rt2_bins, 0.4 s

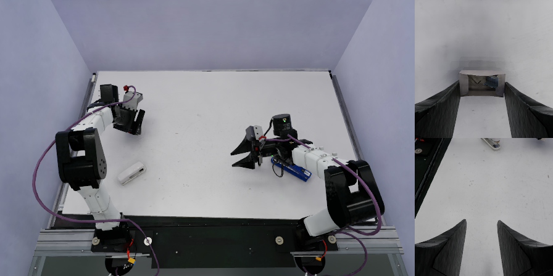R 249 -76 125, -9 98 -18, 100 9 -1, 43. L 428 318 44, 45 -24 -86, -39 -92 5, 54. Camera -157 10 951, 51 1 -86, -1 -100 -1

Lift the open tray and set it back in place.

0 128 128 128 128 128 128 138 128 127 134 94 141 126 134
